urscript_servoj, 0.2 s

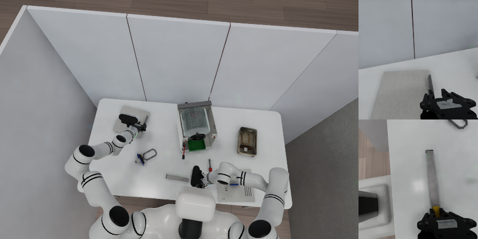R joints 48 94 -157 -95 55 52 -6, 229 -63 17, 2 27 -96, 100 -10 0, 15. L joints -56 -70 -2 -71 -5 12 68, 513 286 93, 63 -11 -77, -17 -99 0, 26. Camera 34 44 1269, 41 2 -91, 9 -100 2
servoj([0.8348, 1.6331, -2.7412, -1.6512, 0.9551, 0.9051, -0.1080]) # right
rq_move(191) # right
servoj([-0.9693, -1.2288, -0.0433, -1.2351, -0.0813, 0.2176, 1.1839]) # left
rq_move(149) # left

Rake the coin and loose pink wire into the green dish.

servoj([0.8377, 1.6331, -2.7412, -1.6476, 0.9634, 0.9046, -0.1135]) # right
rq_move(255) # right
rq_move(150) # left
